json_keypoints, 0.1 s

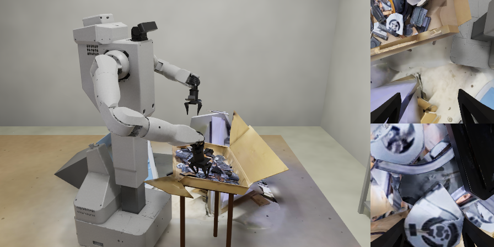R 515 -163 62, 12 15 -98, 94 -34 7, 61. L 310 288 236, 7 -40 -91, -98 -18 0, 63. Camera 961 -1655 914, -32 88 -34, 94 34 0
{"right": {"points": [500.1, -180.1, 179.8, 476.8, -149.0, 59.2, 553.1, -176.3, 64.8]}, "left": {"points": [301.3, 335.5, 346.1, 269.1, 280.4, 236.2, 351.2, 295.1, 236.4]}}

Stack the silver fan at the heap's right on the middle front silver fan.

{"right": {"points": [502.3, -171.1, 226.4, 494.3, -148.2, 107.2, 533.1, -157.5, 109.6]}, "left": {"points": [301.2, 335.8, 346.1, 268.6, 280.5, 236.3, 351.6, 295.5, 236.5]}}
